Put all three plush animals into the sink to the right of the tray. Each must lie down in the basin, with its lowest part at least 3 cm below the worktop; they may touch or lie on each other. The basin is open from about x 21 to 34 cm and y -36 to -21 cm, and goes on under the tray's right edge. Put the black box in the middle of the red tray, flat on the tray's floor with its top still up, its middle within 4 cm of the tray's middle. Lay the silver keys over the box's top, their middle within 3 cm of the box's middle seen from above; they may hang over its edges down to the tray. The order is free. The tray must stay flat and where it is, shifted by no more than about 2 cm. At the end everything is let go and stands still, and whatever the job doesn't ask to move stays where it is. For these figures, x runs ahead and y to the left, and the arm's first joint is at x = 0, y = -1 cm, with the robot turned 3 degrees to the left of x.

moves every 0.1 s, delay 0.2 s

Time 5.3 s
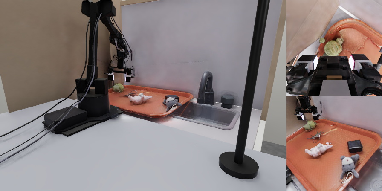C516 R469550483490600500400490502057

R497498503
R497498503
R497498503
R498499502
hold
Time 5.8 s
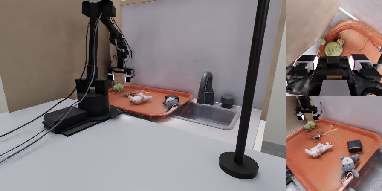C516 R469550484490599500401490502057

hold
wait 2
R498509498500502501500
R496518496499503501500
R496520496
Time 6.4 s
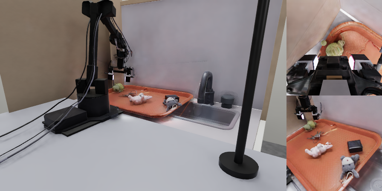C516 R468550485489599502401489502057

R496521495
R497517497499501500500
R499513496
R499508497499501500494
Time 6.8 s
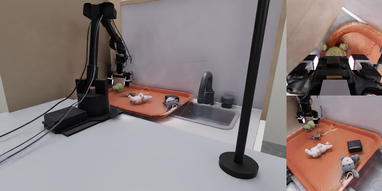C516 R467556485488599502401488503057

R499504497499501500494
R499502497499501500488
R499502497499501500488
R500502497499501500488
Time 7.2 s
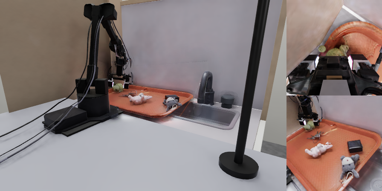C516 R467559485488599502401488503050

R500502497499500500488
R500501498500500500488
R500501499500501500494
R500500499499501500494
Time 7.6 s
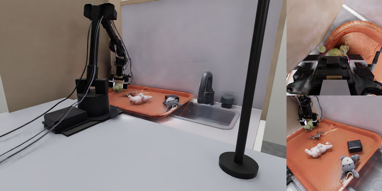C516 R467559485488599501401488503041

R501487500500500500494
R502474501501499499504
R502464502
R502458504
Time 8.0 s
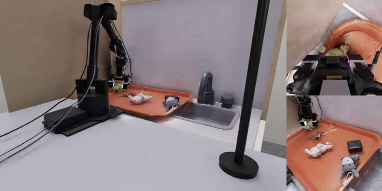C516 R467559484488599501401488503041

R503472504
R503488503
R502496502
R503498502
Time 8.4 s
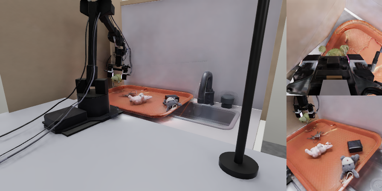C516 R466547484487599502401487503041

R503497502
R502498501
R501499501
hold
hold
